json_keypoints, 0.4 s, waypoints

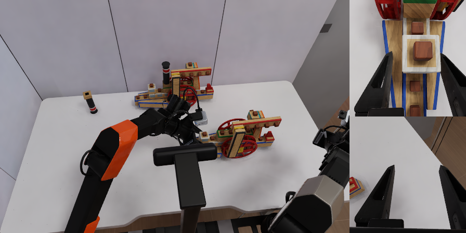R 196 -492 199, 70 -47 -54, -56 -83 -2, 52. L 298 -112 81, -1 -75 -66, -100 -1 2, 52. Camera -175 45 830, 62 -7 -78, -11 -99 0
{"right": {"points": [111.3, -435.7, 263.3, 215.9, -462.1, 199.5, 175.3, -521.5, 198.3]}, "left": {"points": [299.9, -22.3, 160.6, 262.5, -112.2, 81.8, 334.3, -111.9, 80.1]}}

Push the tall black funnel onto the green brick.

{"right": {"points": [111.3, -435.8, 263.4, 215.9, -462.3, 199.7, 175.4, -521.6, 198.4]}, "left": {"points": [299.9, -2.2, 189.1, 263.7, -94.5, 112.7, 335.5, -94.4, 112.3]}}
